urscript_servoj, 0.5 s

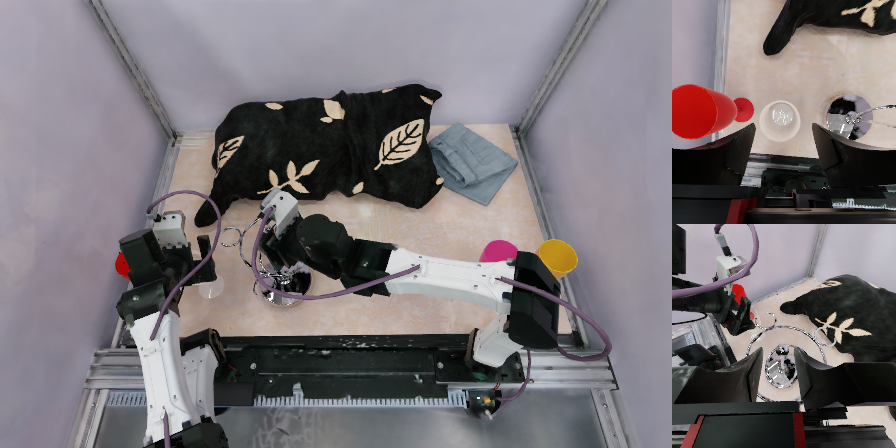R joints 71 91 73 3 14 2, 204 152 286, 53 81 -25, 83 -55 0, 49. L joints 23 36 39 -46 13 11, 199 352 167, 74 7 -67, 9 -100 0, 89. Camera -155 -8 959, 50 3 -87, 0 -100 -3
servoj([1.2402, 1.5953, 1.2813, 0.0527, 0.2431, 0.0364]) # right
rq_move(113) # right
servoj([0.3930, 0.6317, 0.6791, -0.8001, 0.2331, 0.1838]) # left
rq_move(1) # left

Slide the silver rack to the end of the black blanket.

servoj([1.2234, 1.5966, 1.2432, 0.0926, 0.2202, 0.0330]) # right
rq_move(125) # right
servoj([0.4307, 0.6691, 0.8639, -0.9564, 0.2596, 0.2059]) # left
rq_move(0) # left
